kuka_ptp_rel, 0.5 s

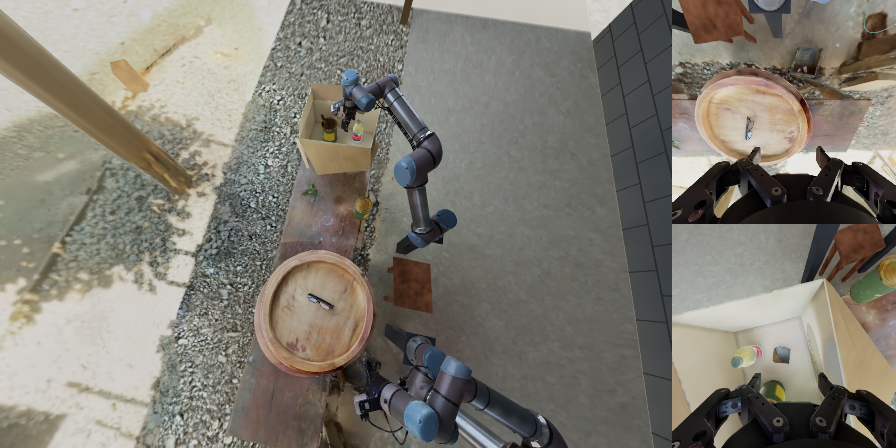R joints 46 -51 44 -80 -91 -27, 619 -781 280, -4 0 -100, 29 96 -1, 88. L joints 72 -127 112 -103 -81 -15, 371 408 417, 49 0 -87, 1 100 0, 87. Camera 508 144 1384, 6 -28 -96, -98 -20 0

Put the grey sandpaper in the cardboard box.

R: PTP_REL {A1 0.01, A2 -0.45, A3 -0.14, A4 0.32, A5 0.16, A6 0.18}
